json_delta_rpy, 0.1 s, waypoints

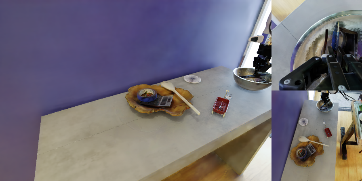R 432 -179 67, -3 0 -100, -74 67 3, 11. Camera 136 757 436, 74 -41 -54, -50 -87 -2

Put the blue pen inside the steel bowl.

{"arm": {"position": {"x": 7.1, "y": -1.7, "z": -1.3}, "rotation": {"roll": 0.0, "pitch": -1.7, "yaw": 0.1}, "grip": 0.00}}
